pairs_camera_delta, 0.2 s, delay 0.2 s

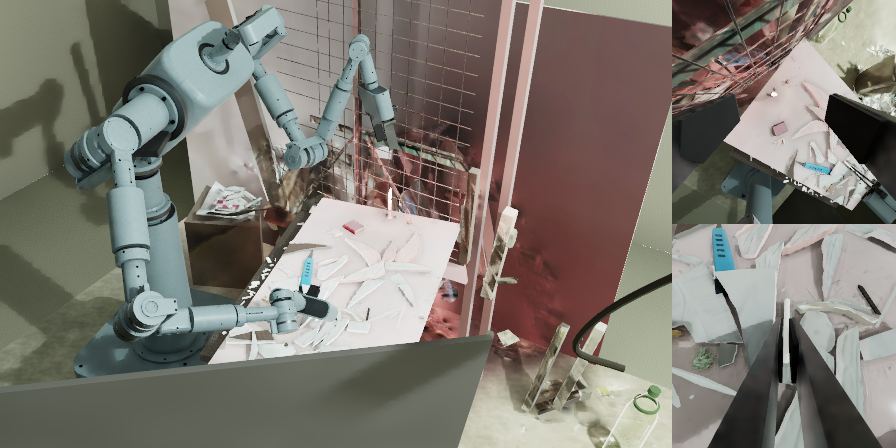R -44 232 1901, 26 22 94, 92 22 -31, 5. L 154 -253 2169, 28 85 46, 32 36 -87, 88. Camera 1290, 0 -83 -56

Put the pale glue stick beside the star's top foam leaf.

R: position x=+0 y=-8 z=-4 grip=-4 | L: position x=+0 y=+0 z=+0
